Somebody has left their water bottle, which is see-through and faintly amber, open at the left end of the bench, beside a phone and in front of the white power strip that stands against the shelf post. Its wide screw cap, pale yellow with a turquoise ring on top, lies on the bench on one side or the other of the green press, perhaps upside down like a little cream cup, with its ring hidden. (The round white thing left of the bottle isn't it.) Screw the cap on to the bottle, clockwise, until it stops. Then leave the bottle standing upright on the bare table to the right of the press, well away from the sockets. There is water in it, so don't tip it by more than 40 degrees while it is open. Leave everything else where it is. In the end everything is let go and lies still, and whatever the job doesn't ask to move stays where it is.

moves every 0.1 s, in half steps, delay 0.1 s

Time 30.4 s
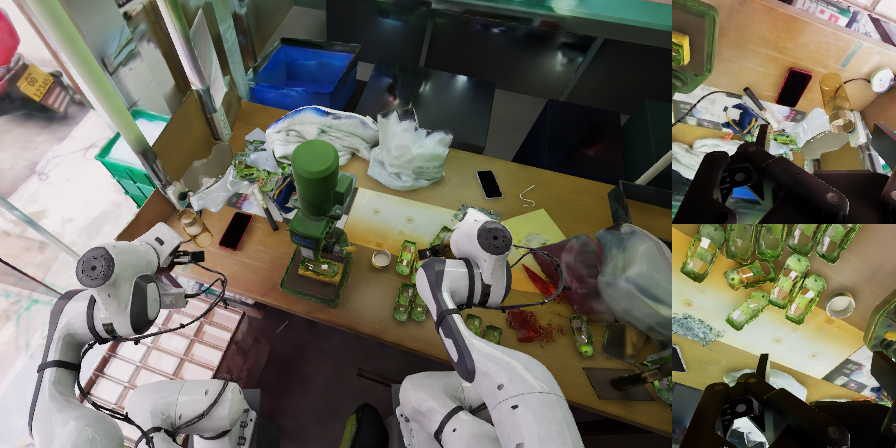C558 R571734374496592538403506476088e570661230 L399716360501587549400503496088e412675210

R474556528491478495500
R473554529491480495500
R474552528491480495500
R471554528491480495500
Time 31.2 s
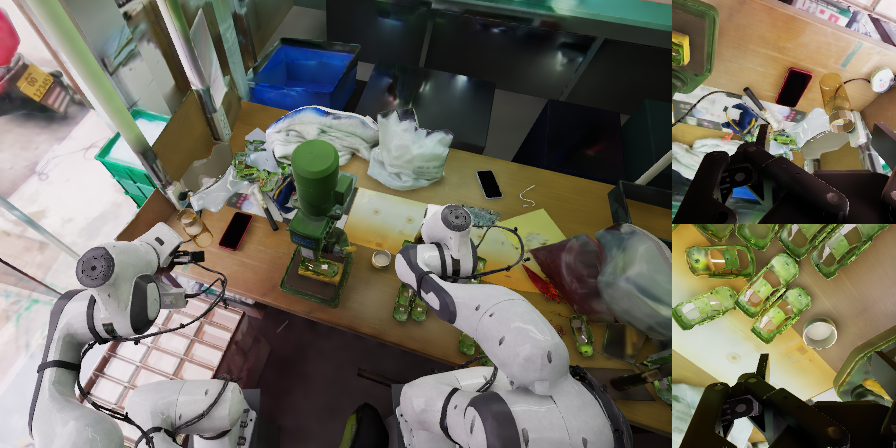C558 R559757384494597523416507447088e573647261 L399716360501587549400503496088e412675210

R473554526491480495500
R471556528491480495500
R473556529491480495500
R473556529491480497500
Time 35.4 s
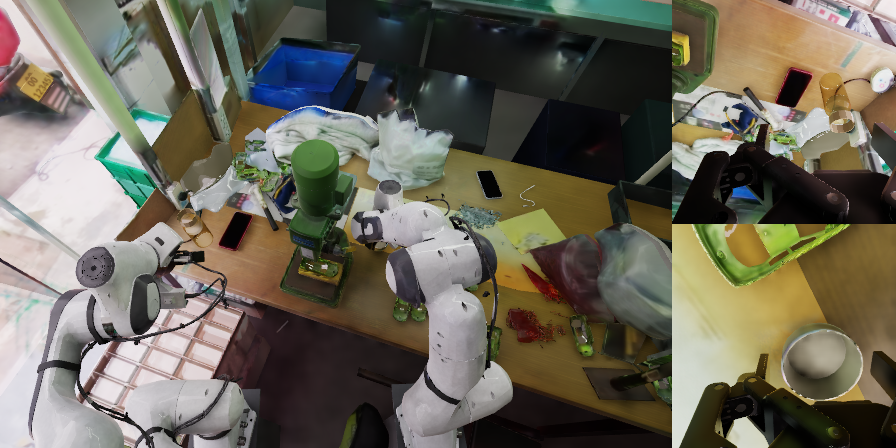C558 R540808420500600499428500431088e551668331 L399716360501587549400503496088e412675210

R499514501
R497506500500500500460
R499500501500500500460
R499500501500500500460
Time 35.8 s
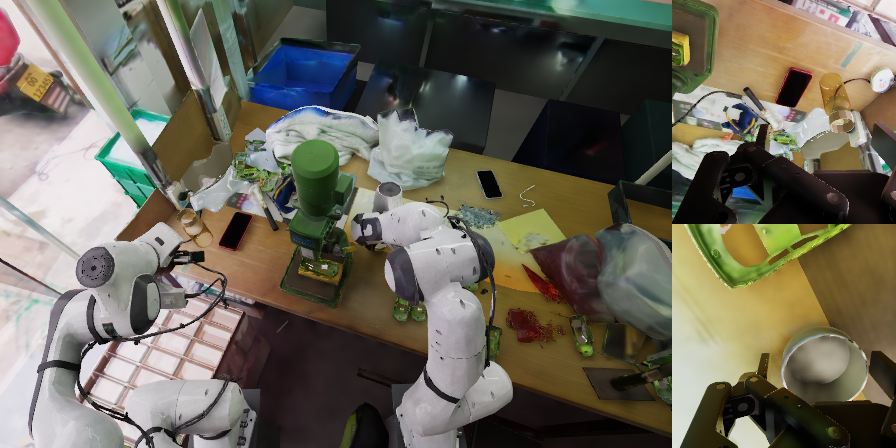C558 R539811420500600500428500431082e551669333 L399716360501587549400503496088e412675210

R500500500500500500460
R499500499500500500460
R499502499500500500460
R499500499500500500460
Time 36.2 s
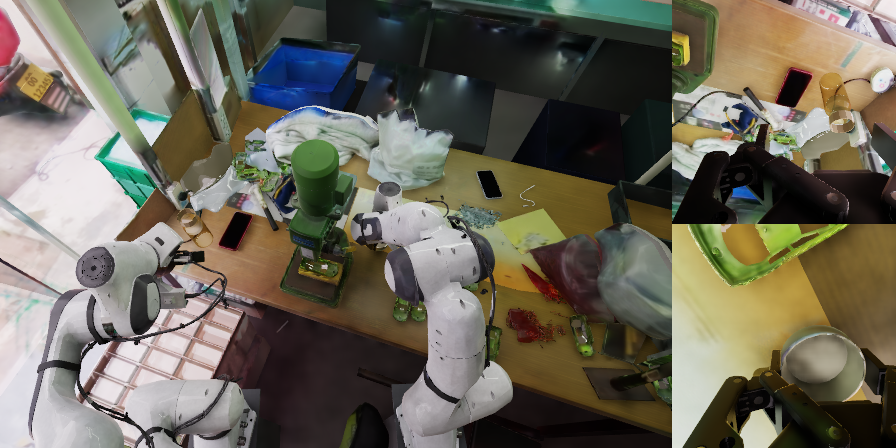C558 R539811421500600500428500431069e551669332 L399716360501587549400503496088e412675210

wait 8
R501494499
R503486500
R503466497
R503450497
R509442484499500501490
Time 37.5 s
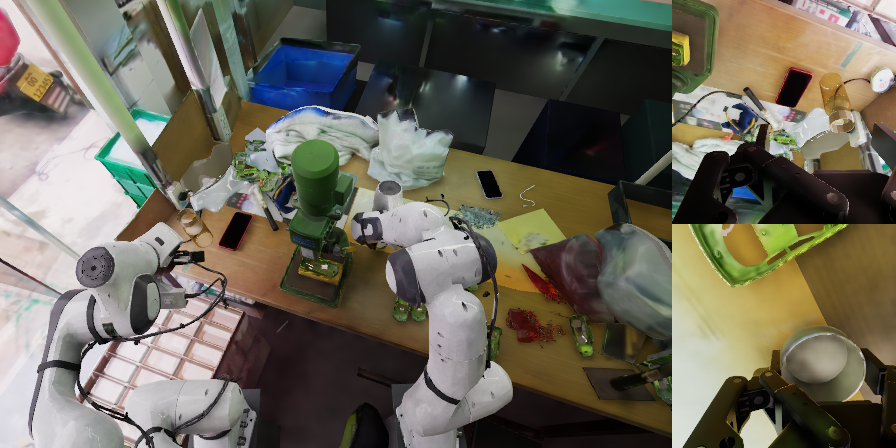C558 R539807420500600500428500430069e552667330 L399716360501587549400503496088e412675210

R513444474500502503490
R518450460499502504490 L500502500497498497500
R520452453 L501504499496498496500
R519456447497500506490 L501508496490496490500
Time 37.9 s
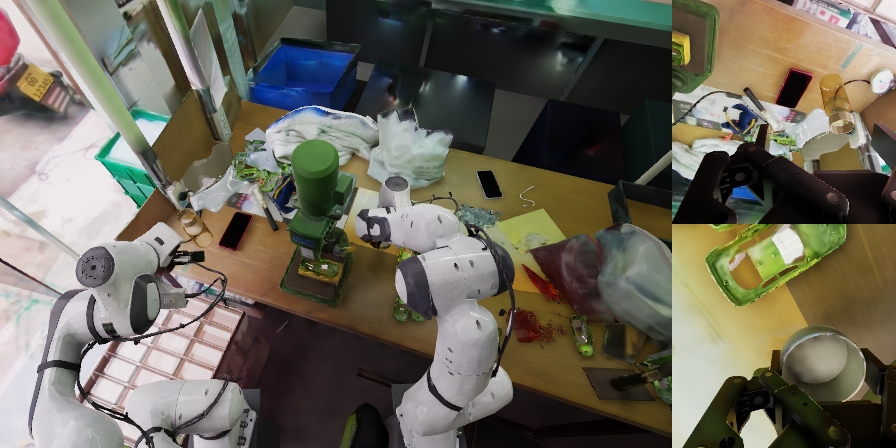C558 R542796414499600499427498431069e555659321 L399716360501588548400504495088e412674210

R518456448 L503512494488492486500
R511460444497502506490 L504516493484490482500
R502462445497502506490 L505516491482490481500
R492466441497502509490 L505518491479490478500
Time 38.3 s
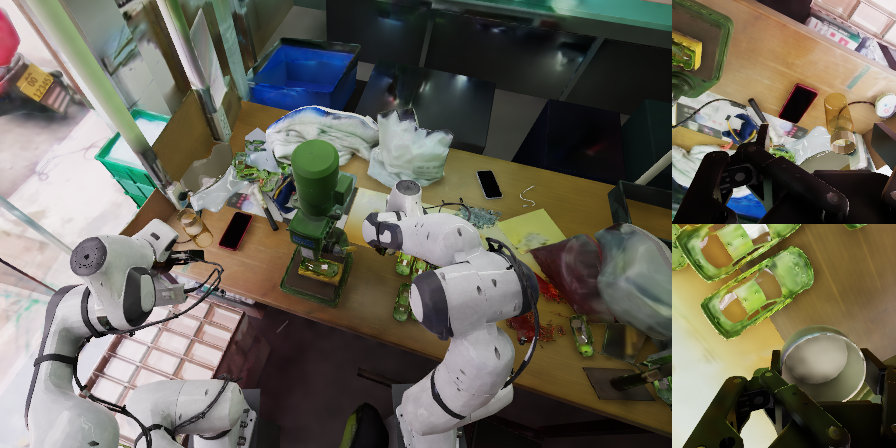C558 R545788402495600497427495432069e560652310 L399719358508591540402513488088e411671213

R487468441497502509490 L504516493481490479500
R484468438497504509490 L507518493481490479500
R484468438497504509490 L507516493481490479500
R484468438497502509490 L505516491481490479500
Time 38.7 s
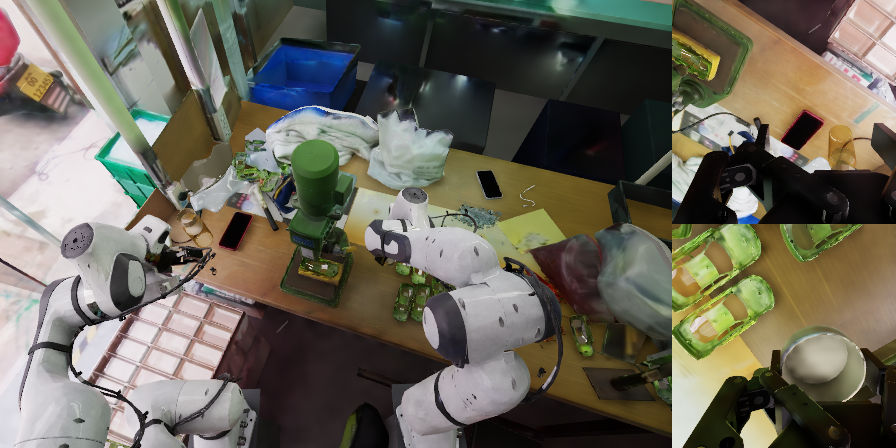C558 R542782390490599495426489434069e563648298 L400723356519594528406525478088e409665219

R484470438497502509490 L504516493481488479500
R482470440499502507490 L505516491481488479500
R481470438499504507490 L505516491481490479500
R479468440497504509490 L505516491481490479500
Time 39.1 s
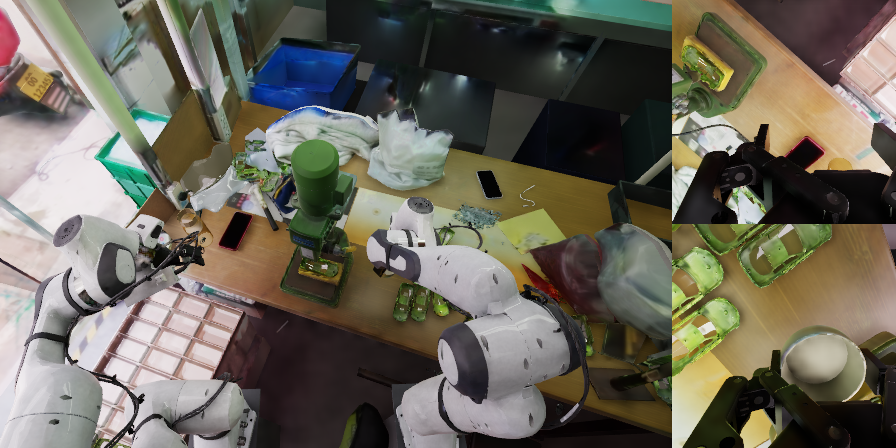C558 R539777377485599494425484435069e567646284 L401727354531594517413535466088e408660226

R479468440496502510490 L505516494481490479500
R475470444496504510490 L505516494481490479500
R468470446496504510490 L504516493481490479500
R459472448495504514490 L505516491481488479500
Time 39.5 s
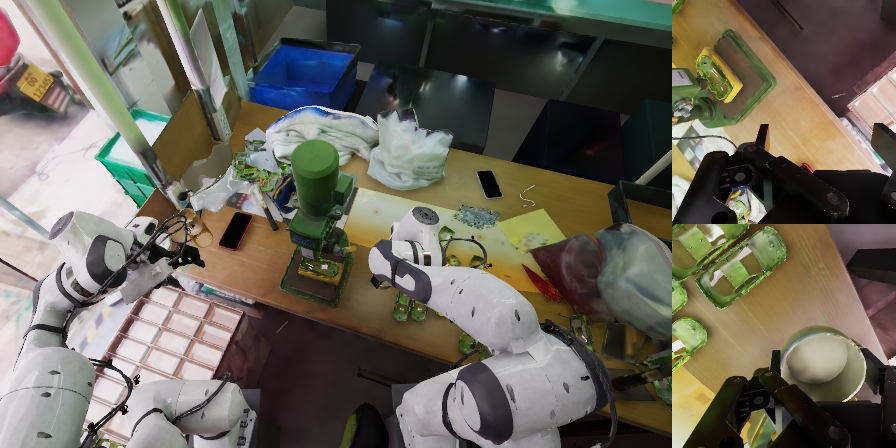C558 R534771364479597491425478438069e571646271 L402730352543590507421542455088e406656232

R454474452493506516490 L505516491481488479500
R452474455495506517490 L507516493481490479500
R450474456495506517490 L505516494481490479500
R447472454495506517490 L505516494481490479500
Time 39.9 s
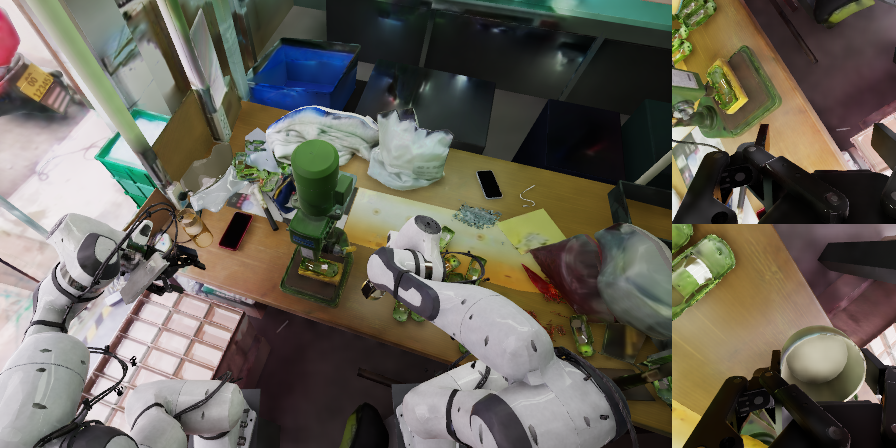C558 R525766354468594488425468442069e576647261 L403734350556583499432545442088e404653240

R449474455493506516490 L504514493481490479500
R449474455493506516490 L504516493481490479500
R449474455494506519490 L503516494481488479500
R449474455494506519490 L504516493481488479500
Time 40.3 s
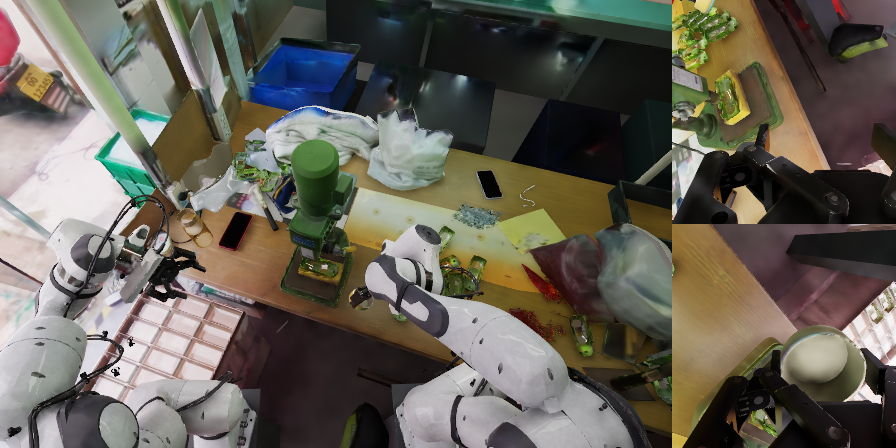C558 R515761345458589485427457447069e581650254 L404738348568573493444546431088e403650248

R447474457495506517490 L504514493481490479500
R444476464494506519490 L505514494481490479500
R440480471494508519490 L504516496481490479500
R436488484494508521490 L504516493481488479500
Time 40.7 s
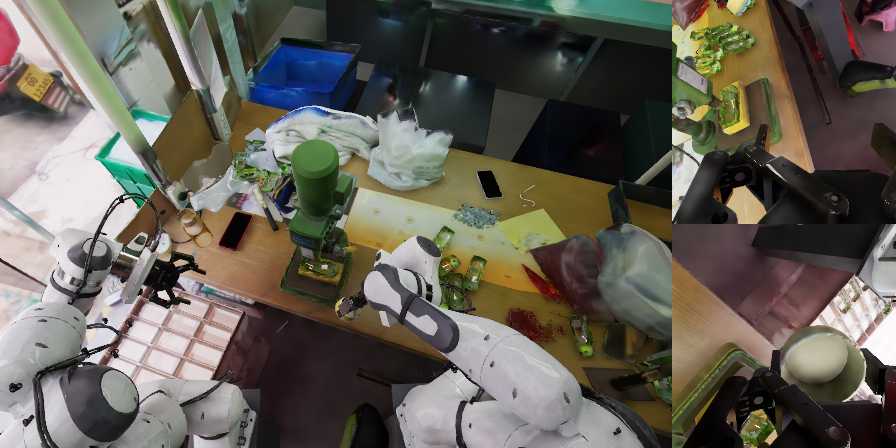C558 R504757336446583483431445453069e586653249 L405741347578561490456543421088e401648257

R430492493492508523490 L504516493482488481500
R426496500491508524490e483480550 L504516493482490481500
R425498507491508524490e474476558 L504516493481490479500
R424494508491510524490 L504516496481490479500
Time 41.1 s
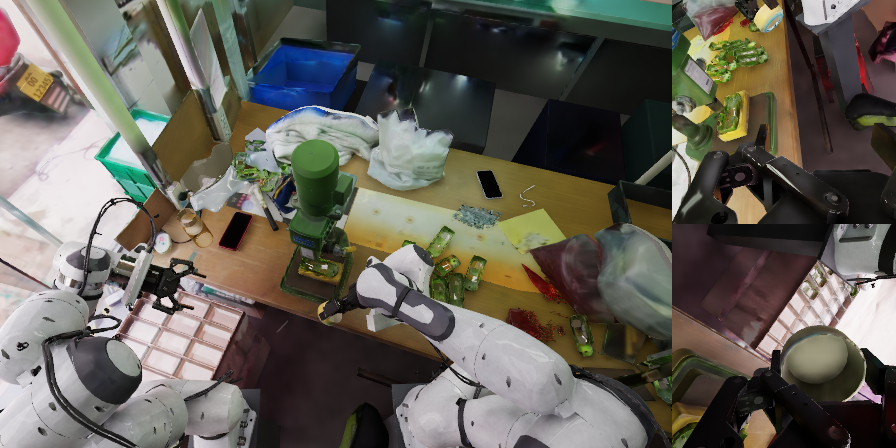C558 R491756333433572482437432462069e586651256 L406744345587548489469537412088e400647267

R422494507491510524490 L503516497481490479500
R424494506494508524490 L503516494481490479500
R424494508492508526490 L503518494481488479500
R424494508491510524490 L503516494482488481500
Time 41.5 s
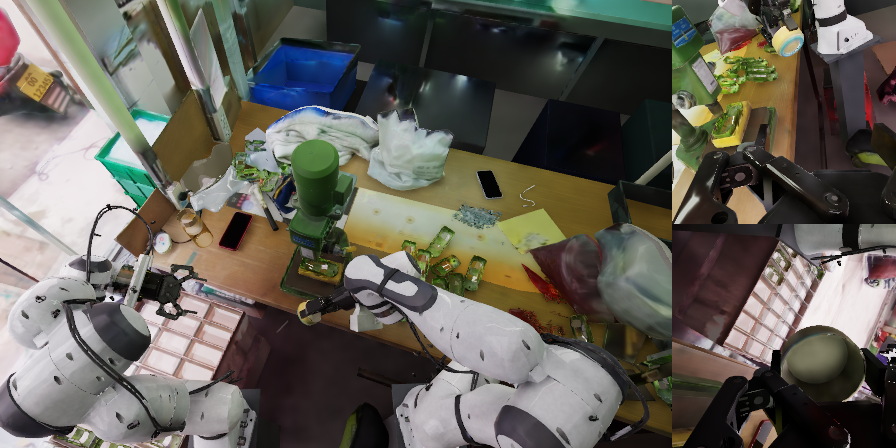C558 R476756334421559482447420471069e580647267 L407748343594533490481527406088e400647281

R425496507491510524490 L503516494484488479500
R424494506494510524490 L503516491482490478500
R425494507492510526490 L501518493481490479500
R423494510492510526490 L501516496482490481500
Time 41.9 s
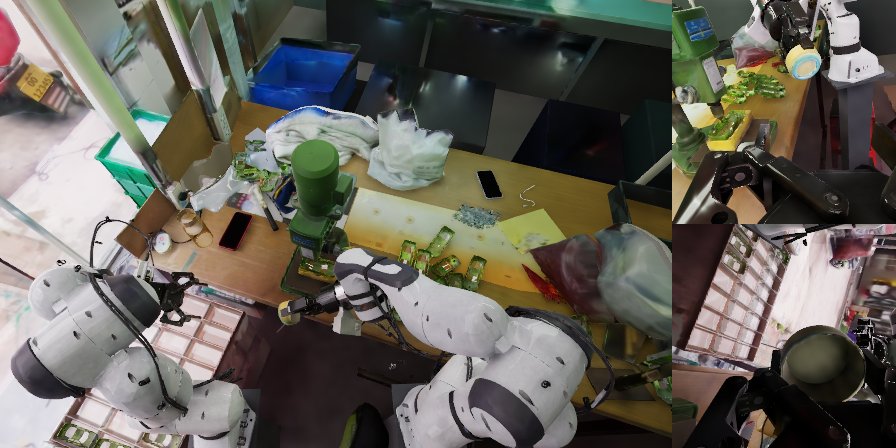C558 R461755334412544484459411480069e571646277 L408751341598518495492516402088e399650294

R424496511492508523490 L501516496482488481500
R424498514492508523490 L503514494484488482500
R426496515492510523490 L503516494485490484500
R426498518494510524490 L503508497491494489500
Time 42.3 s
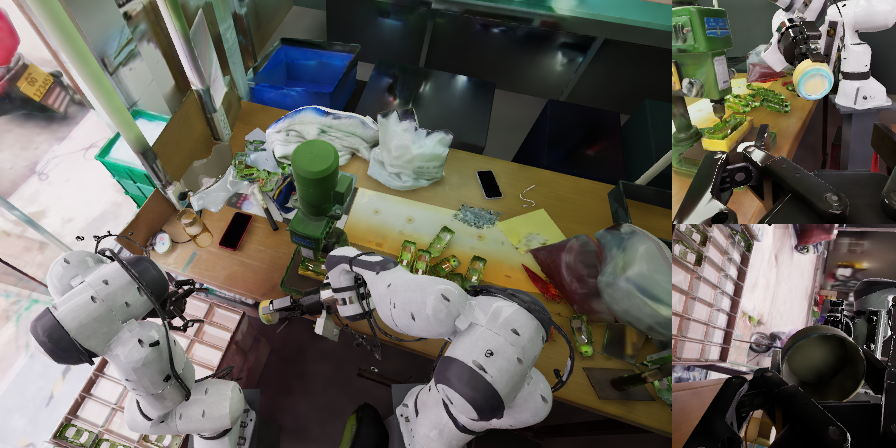C558 R447755335405528487473404489069e559646286 L408754340600505501501504400088e397655306

R424498517495510523490 L501506499494496492500
R452496513498506514490
R459498514498506511490
R461490516495506514490
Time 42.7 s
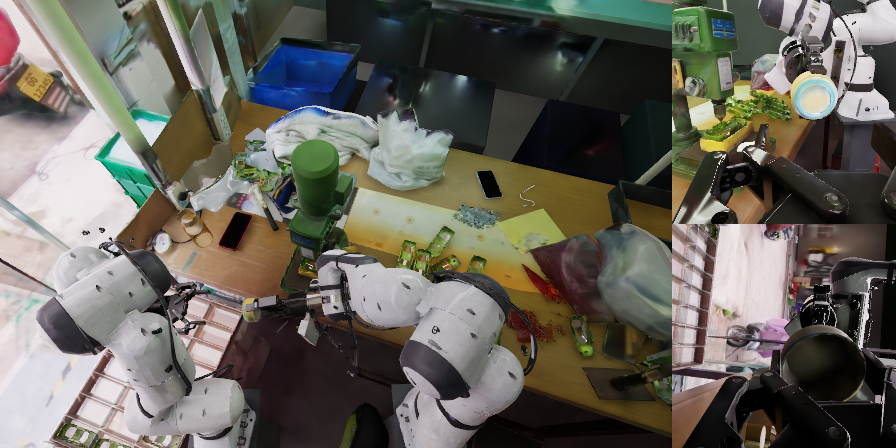C558 R435756337402516491485401494069e547649294 L409755339600500504504500400088e396657310

R451496514496506516490
R468504508499502507490
R478494509499504507490
R479488511497504509490
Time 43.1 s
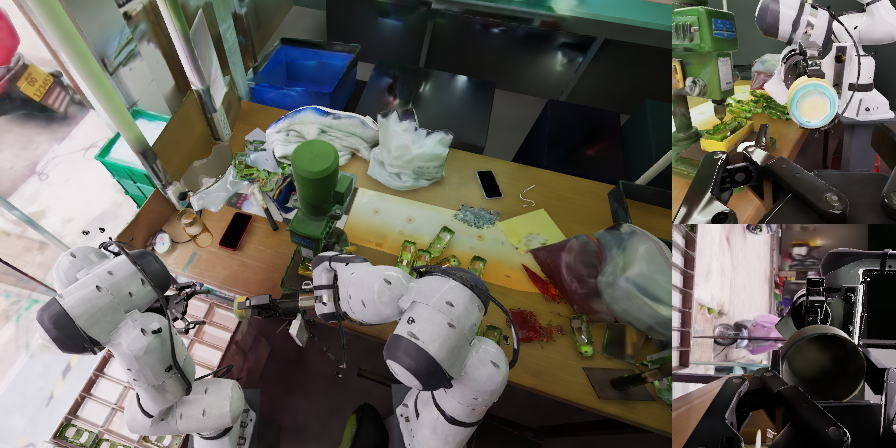C558 R428756338401509493492400498069e541652297 L409755340600500504504500400088e396657310

R473496508499504510490
R476500508499502507490
R481496509500502506490
R486492509
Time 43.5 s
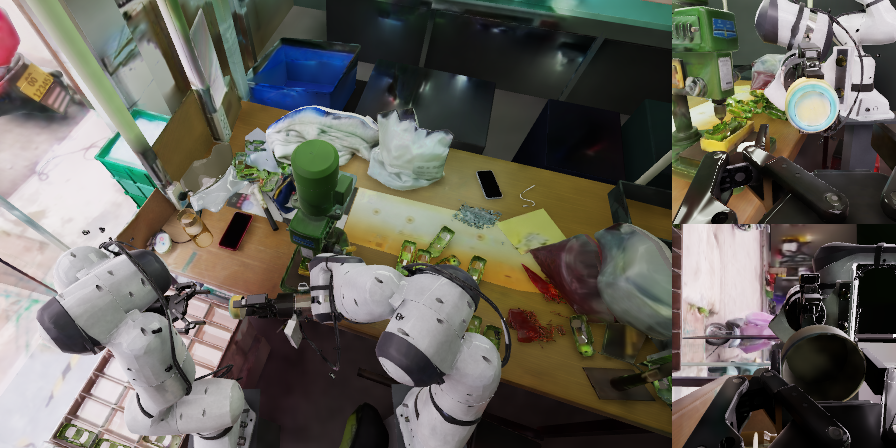C558 R425756339400504495496400500069e539653299 L409755340600500504504500400088e396657310

R485496508500502506490
R482498508499504507490
R483498506500504506490
R489496506
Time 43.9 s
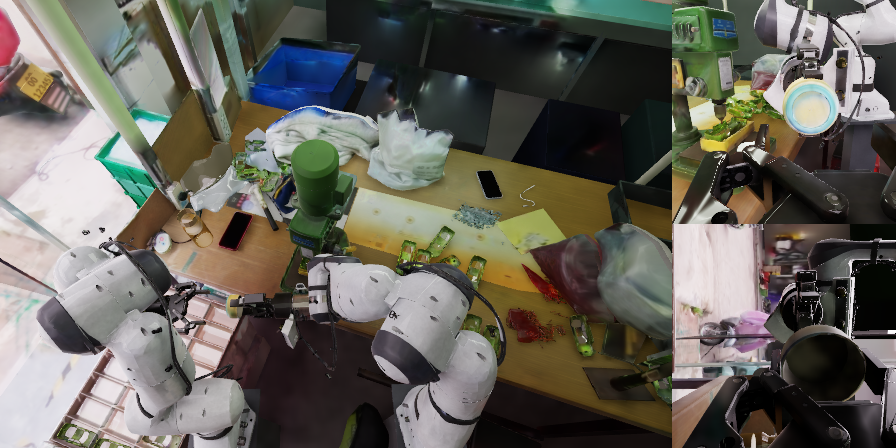C558 R422756339400501496499400501069e537654300 L409755340600500504504500400088e396657310

R495492506
R496494507
R497494506
R497494506
R499496504
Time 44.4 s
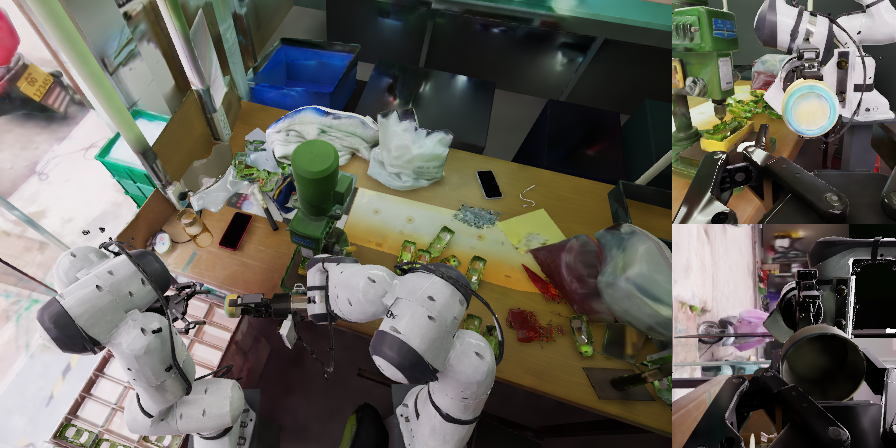C558 R421756339400501497499400500069e536655300 L409755340600500504504500400088e396657310

R500496503
hold
hold
hold
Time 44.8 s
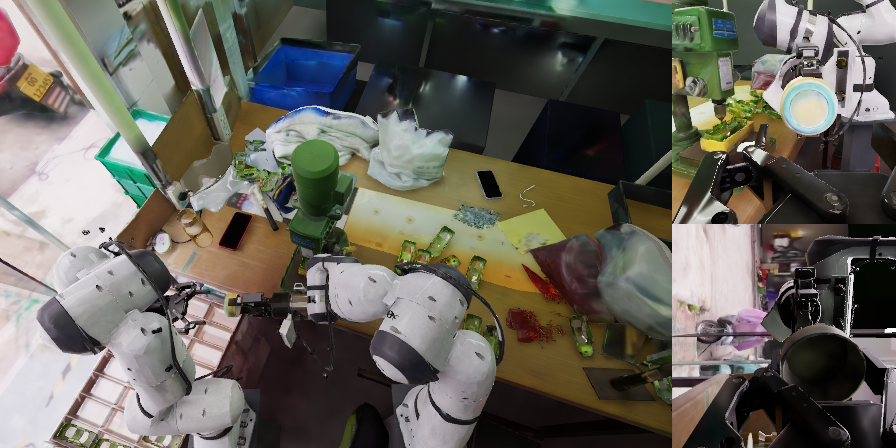C558 R421755340400500497500400500069e536655300 L409755340600500504504500400088e396657310

hold
L510500501
L521498503
L543498504
L551498507
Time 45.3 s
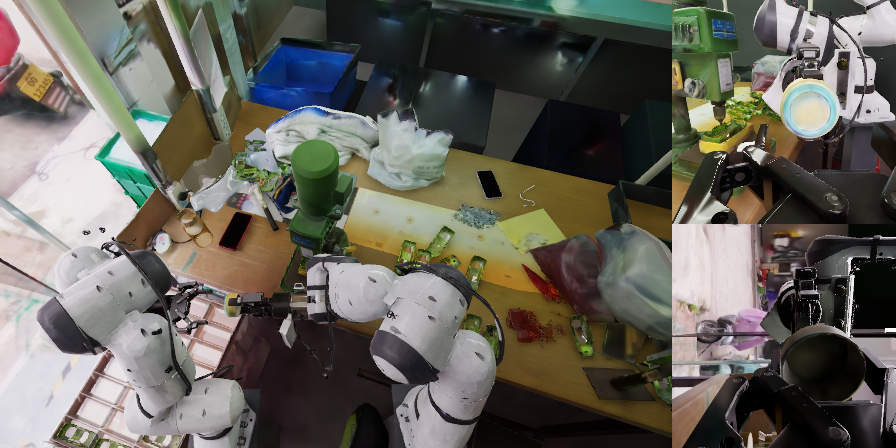C558 R421755340400500497500400500069e536655300 L411755340600499504504500400088e397656310

L540498504
L528500502
L524498501
L530500500
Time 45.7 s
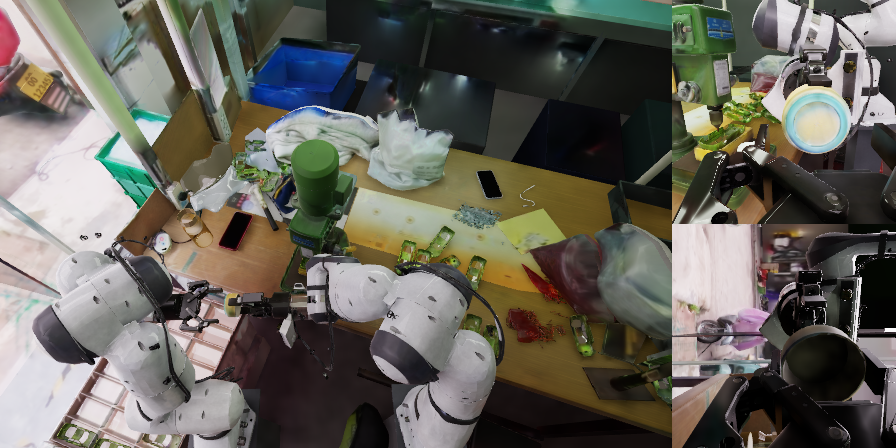C558 R421756340400500497500400500069e536655300 L419755341600500504504500400088e399654305

L526500502
L517500502
L510500501
L511500500
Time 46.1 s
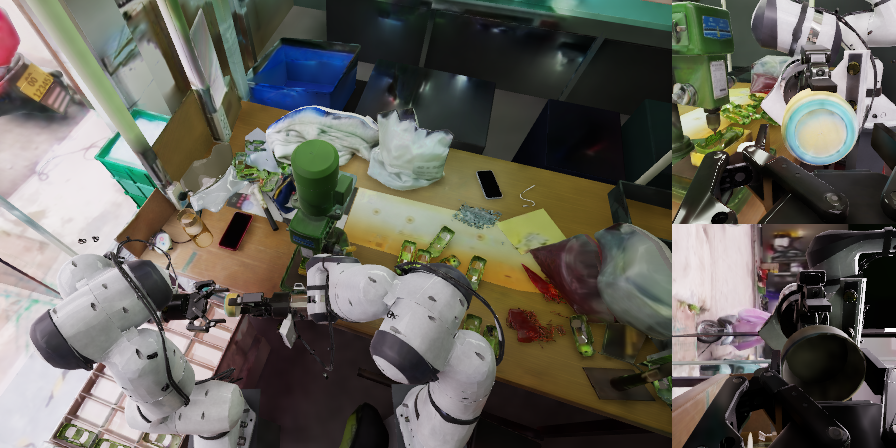C558 R421756340400500497500400500069e536655300 L423755341600500504504500400088e400653303

L514500499
L518498501
L516500501
L507500501500500500460
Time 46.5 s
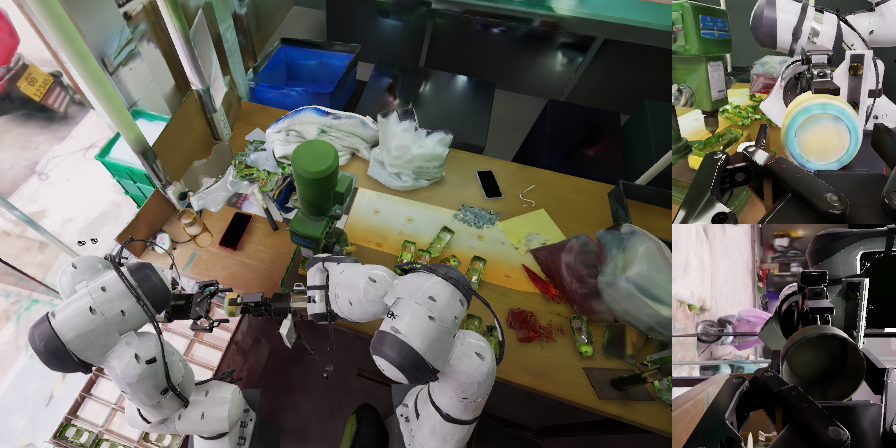C558 R421755340400500497500400500069e536655300 L426755341600500504504500400088e401652301

L501500501500500500460
L500500500500502500460
L500500500500502500460
L500500500500502500460
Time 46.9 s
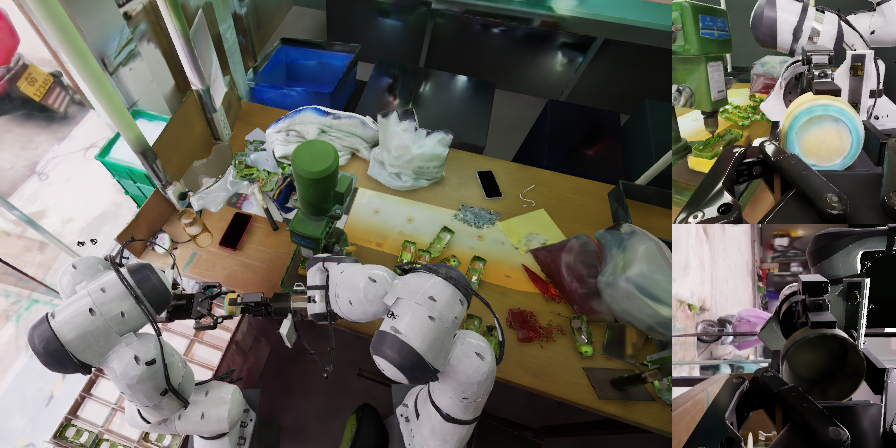C558 R421755340400500497500400500069e536655300 L426755341600500504504500400070e401652301

L500500500501500501460
L500500500501500501460
hold
hold
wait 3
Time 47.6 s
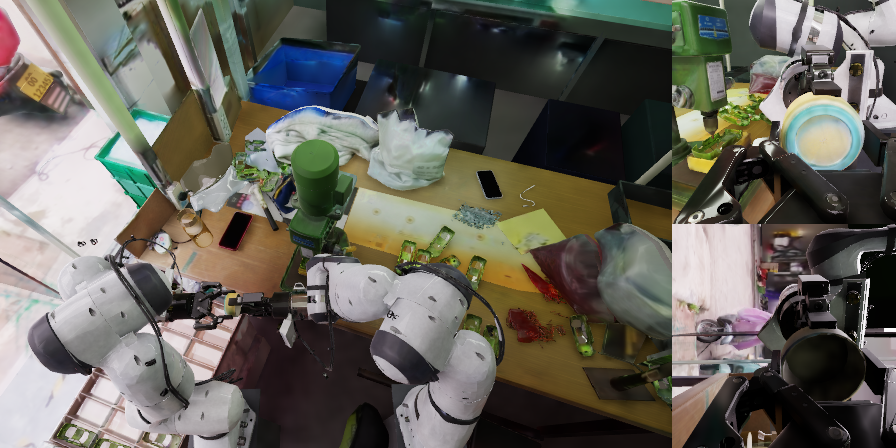C558 R421755340400500497500400500069e536655300 L426755341600500503503500400070e401652301

hold
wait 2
R499502499500500500519 L501500499
R499504499500500500519
R507502498500500500519 L493500499
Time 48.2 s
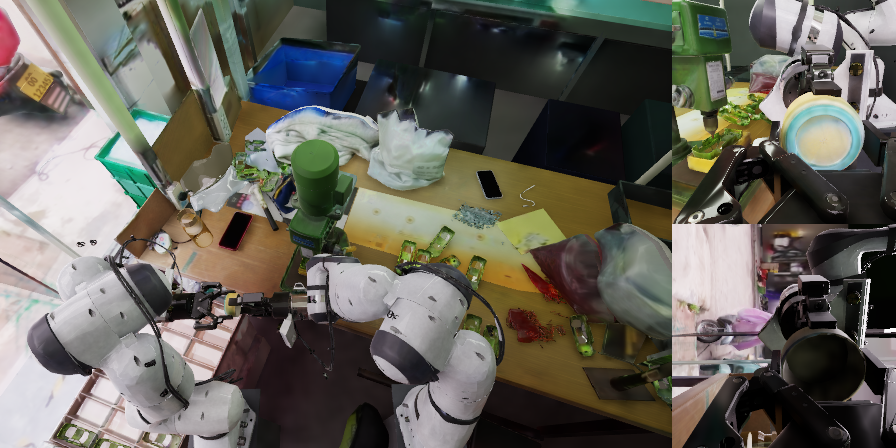C558 R421755340400500497500400500072e537654300 L426755341600500503503501400070e401652301

R519502504500500500513 L483498498
R543500507501500499505 L463498504496498502490
R560496506 L449498507493498504490
R571488503507498490500 L446496523491494513490
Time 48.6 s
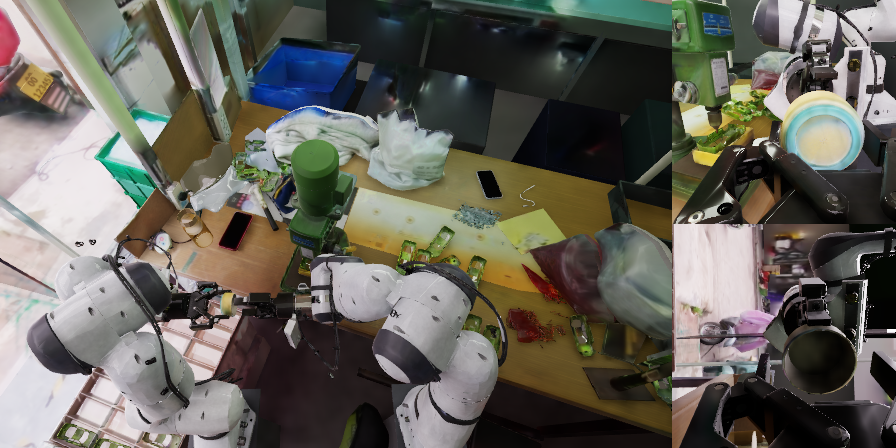C558 R426756340400501496499400501088e539653299 L422755342600503505505500400070e400652300

R569486499508496483500 L450496536488490519490
R567478502509494473500 L458496545485488527490
R566476499510492469500 L461496548484486529490
R568478500512490467500 L461498548484486529490
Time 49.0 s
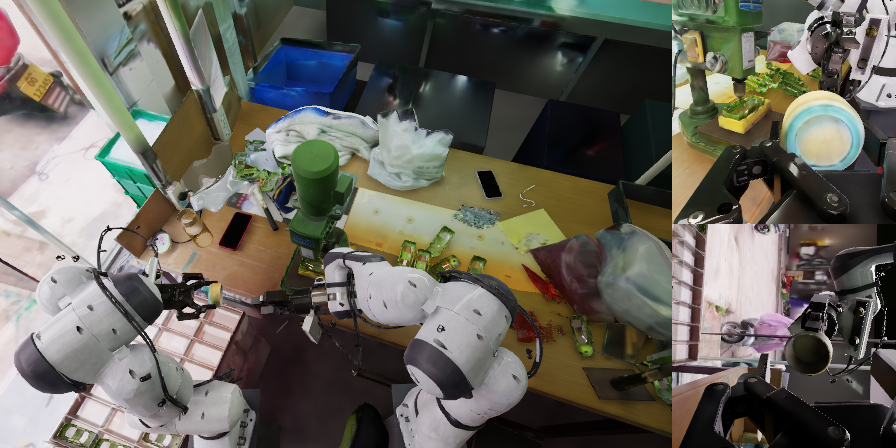C558 R440753339402516493484401496088e552648291 L412755350598519511513493401070e400649293

R566476499510492469500 L459498547483486528490
R568482498510492469500 L459500547483488528490
R568480498510492469500 L461500551484488529490
R568478498510490469500 L461500548484486529490
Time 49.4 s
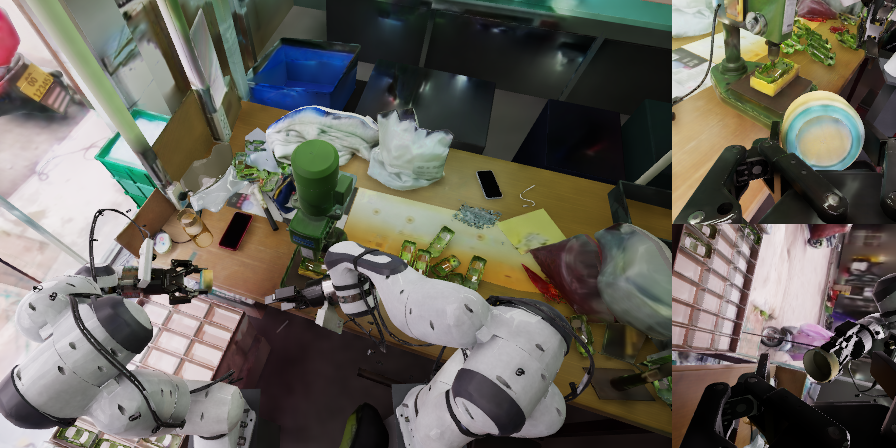C558 R453749339409539489462408487088e568646279 L403755361590541518525486404070e400647281

R568480498510490469500 L461500548484486529490
R569482496509492467500 L459498547484486529490
R569480496510492469500 L459500547481488529490
R569478496510490469500 L461502548481488529490
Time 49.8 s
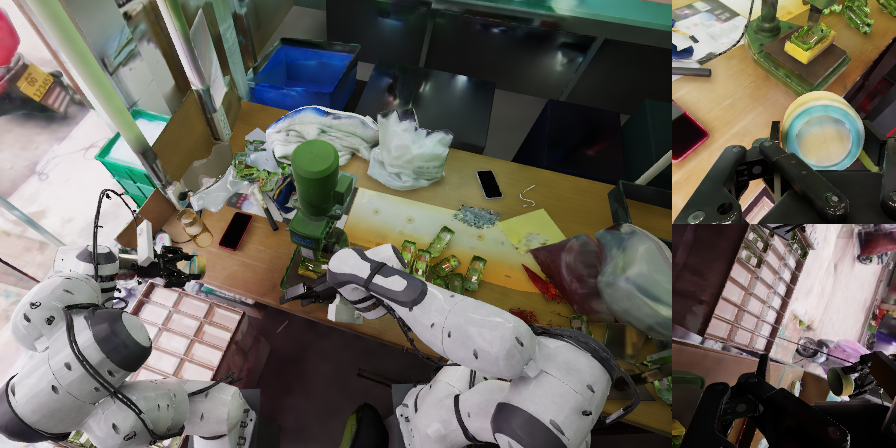C558 R466745338421560487444420478088e580647267 L394755372577561521539483409070e401647277

R569480496509490467500 L459500547484486529490
R571480497509492467500 L456502547484486529490
R569478496509492467500 L458504545483486530490
R569478496509490467500 L458502548481486529490
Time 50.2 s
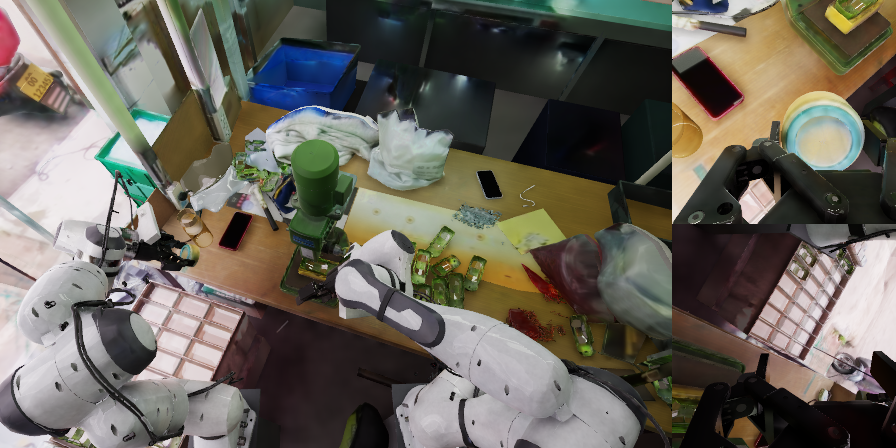C558 R480741338438577487429437468088e586651255 L385755382560578521551483416070e402646279

R568478498509490467500 L456502550481486529490
R566478499510492469500 L454502547483486528490
R568478498510492469500 L455502548483486530490
R569478496510490469500 L456504547483486530490
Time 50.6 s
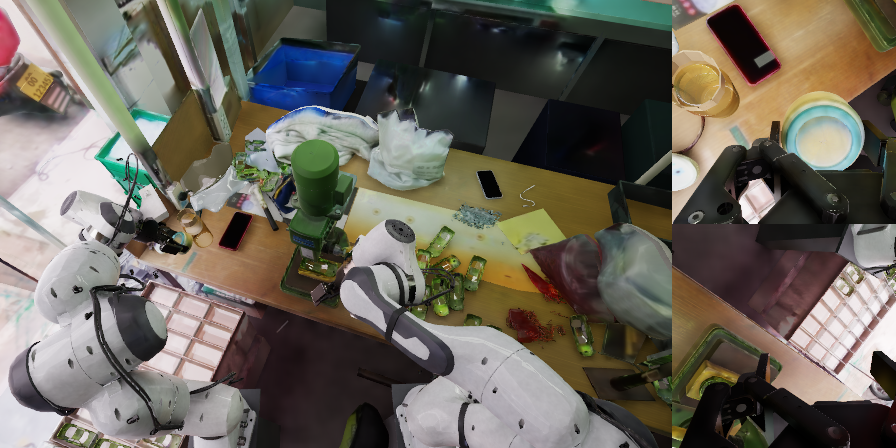C558 R494736337458590490419458460088e586654245 L376755393540590517563486423070e404647286

R568476498507490469500 L456504547483486530490
R564478496509492470500 L455504545483486528490
R555480497508492474500 L462502538485488525490
R541486497505494480500 L471502528488492519490
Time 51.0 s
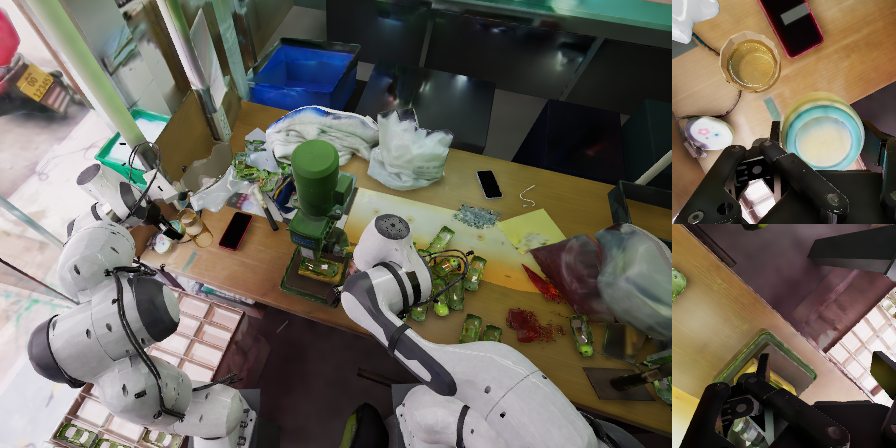C558 R507732337480598495414480453088e585657239 L368755403519598510572493431070e406649295

R534488499502494486500 L477502519489492515490
R530490500504494487500 L478502515489492512490
R525492499502496489500 L481502515490494510490
R521492498503496491500 L486502512492496509490
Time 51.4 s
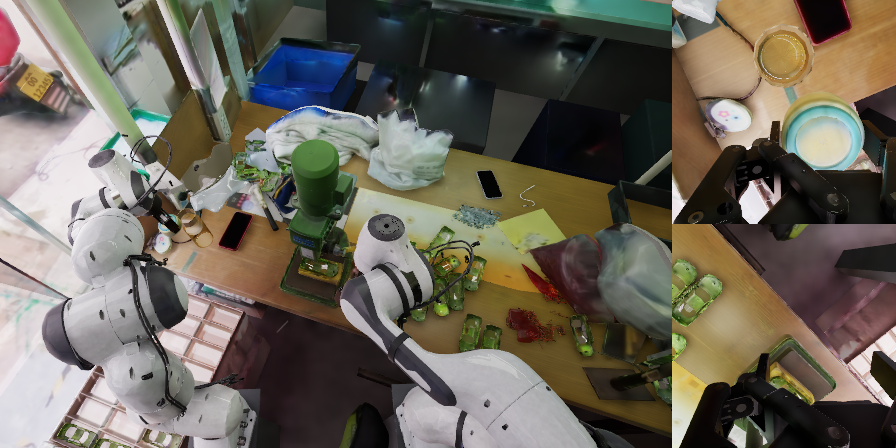C558 R514730337491600498414491449088e584658237 L363755408508600505576497435070e408651301

R517494499501496493500 L486504506493496507490
R513496498501496496500 L489504503495496506490
R513496498501498496500 L490504505496496504490
R514494499501498493500 L489502506495496506490
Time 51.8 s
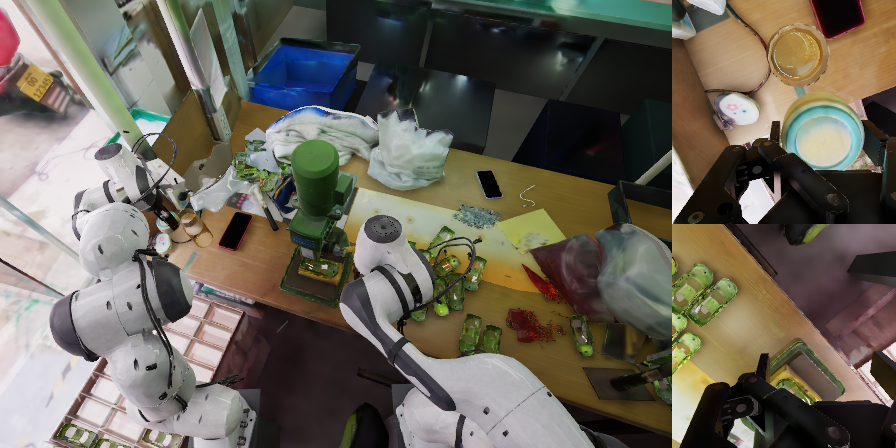C558 R517729337496600499415496448088e584659236 L361754410503600502578499437070e408652305

R515494498501496493500 L488504508495496506490
R508496497 L489504503496498504490
R504500498 L494504497
L496502493
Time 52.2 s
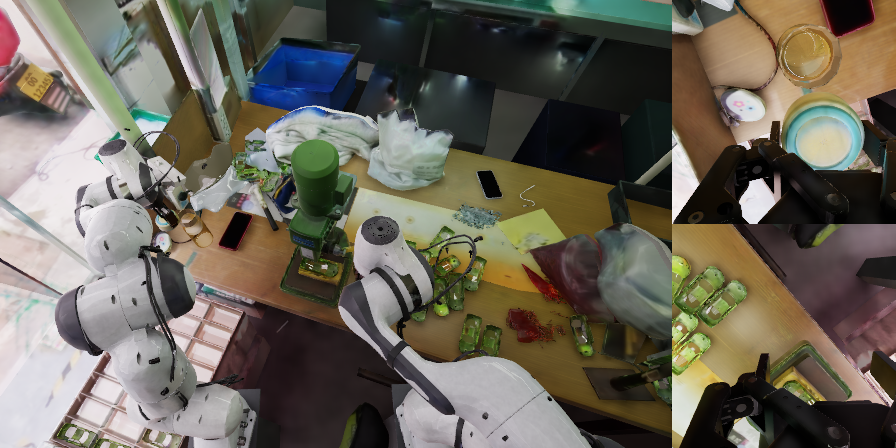C558 R519728336500600500415500447088e583659235 L360755412500600501578500438070e409653307

L497502494
L497504494
L497504494
L498502496
hold
